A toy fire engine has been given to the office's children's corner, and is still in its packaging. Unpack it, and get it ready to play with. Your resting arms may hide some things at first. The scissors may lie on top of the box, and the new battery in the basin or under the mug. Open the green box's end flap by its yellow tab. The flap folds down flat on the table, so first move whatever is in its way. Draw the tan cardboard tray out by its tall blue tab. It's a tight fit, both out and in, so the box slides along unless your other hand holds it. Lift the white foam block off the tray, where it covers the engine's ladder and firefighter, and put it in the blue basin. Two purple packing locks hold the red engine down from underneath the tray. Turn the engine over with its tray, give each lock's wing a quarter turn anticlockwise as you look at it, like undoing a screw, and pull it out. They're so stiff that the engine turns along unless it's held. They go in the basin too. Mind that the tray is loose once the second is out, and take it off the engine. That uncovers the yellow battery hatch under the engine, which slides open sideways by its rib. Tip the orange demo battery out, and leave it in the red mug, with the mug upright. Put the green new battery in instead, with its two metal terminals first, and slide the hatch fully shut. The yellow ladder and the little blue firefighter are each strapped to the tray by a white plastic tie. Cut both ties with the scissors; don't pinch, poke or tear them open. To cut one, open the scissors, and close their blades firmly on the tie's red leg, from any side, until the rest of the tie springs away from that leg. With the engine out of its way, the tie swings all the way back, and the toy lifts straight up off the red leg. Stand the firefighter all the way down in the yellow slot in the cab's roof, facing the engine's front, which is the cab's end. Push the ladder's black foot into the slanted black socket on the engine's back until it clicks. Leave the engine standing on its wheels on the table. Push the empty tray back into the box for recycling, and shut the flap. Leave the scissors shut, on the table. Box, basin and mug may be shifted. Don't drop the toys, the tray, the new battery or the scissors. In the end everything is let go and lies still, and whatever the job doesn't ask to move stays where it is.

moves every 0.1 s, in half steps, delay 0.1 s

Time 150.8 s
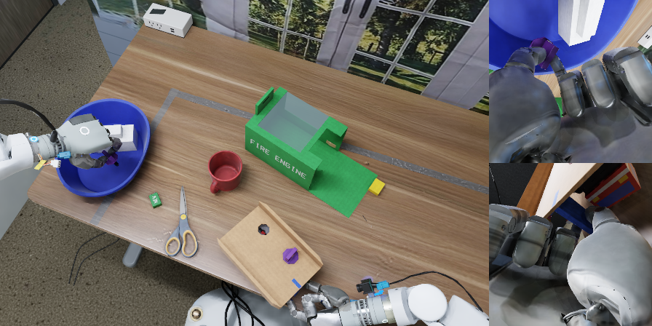C562 R528748301431513572572497569008e610658241 L412733377492596525558484580006e380664274

L485524505500502500497
L484526508
L481530507
L489516504
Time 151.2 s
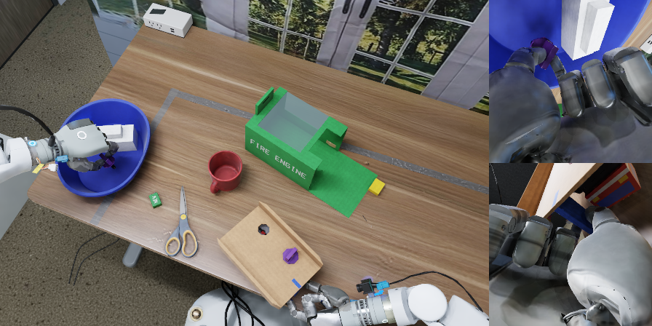C562 R528748301431513572572497569008e610658241 L409739378492596526559484579006e382665277

L491512503
L491512505
L491514505
L491512505
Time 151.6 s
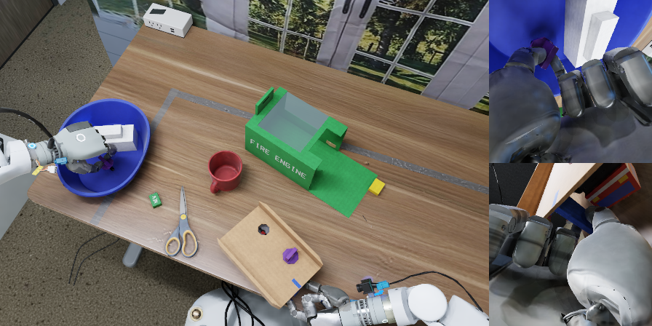C562 R528748301431513572572497569008e610658241 L408742379492596525559484579006e383665279

L493512505
L493512505
L493512505
L495508504
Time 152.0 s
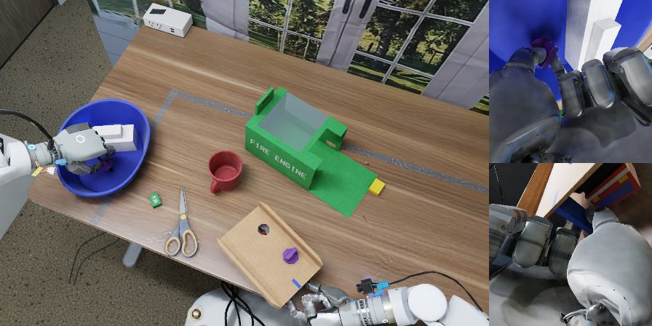C562 R528748301431513572572497569008e610658241 L406744379492596525559484579006e384665281

hold
hold
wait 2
L500498500500502500524
L500498500500502500524
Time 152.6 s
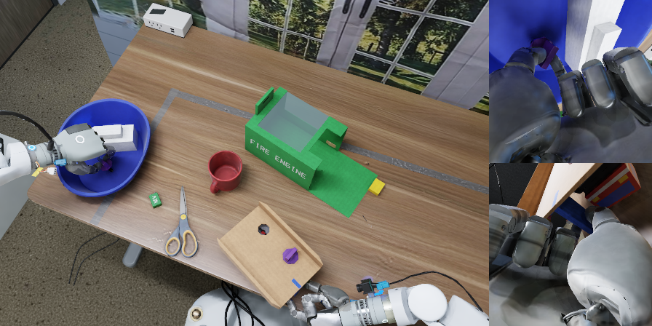C562 R528748301431513572572497569008e610658241 L406745380492596526559484579009e385665281

L500498500500500500514
hold
hold
hold
